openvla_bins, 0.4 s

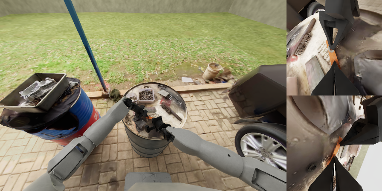R 84 189 758, -30 -13 94, -26 -94 -22, 2. L 35 171 778, 73 58 38, -52 82 -25, 0. Base. Head 0 50. Camera 721, 0 -64 -77

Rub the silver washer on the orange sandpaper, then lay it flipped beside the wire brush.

124 131 126 127 124 128 0 127 128 128 128 128 128 0 128 128 128 128 128
